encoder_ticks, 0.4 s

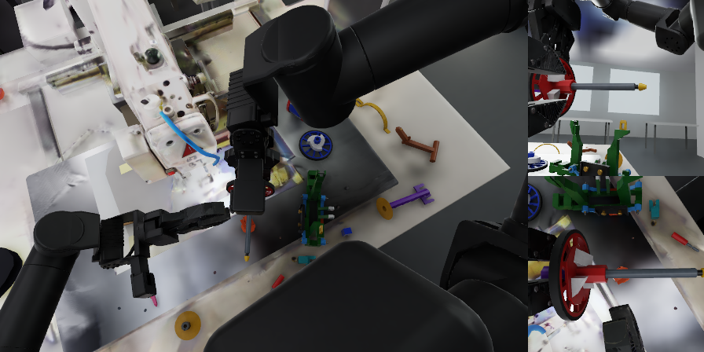R joints 45 -144 -54 -126 -29 14 64, 354 -72 205, 1 -1 -100, 50 86 0, 20. L joints -49 42 -63 -78 -61 -73 42, 322 11 189, -26 -95 16, -9 -14 -99, 31. Camera 137 14 757, 35 -19 -92, -47 -88 0
2560,412,1439,612,1723,2211,2774,20,1485,2529,1335,1166,1350,1220,2530,31

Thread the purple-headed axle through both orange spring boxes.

2560,412,1439,612,1723,2211,2774,0,1484,2530,1336,1170,1344,1217,2536,34
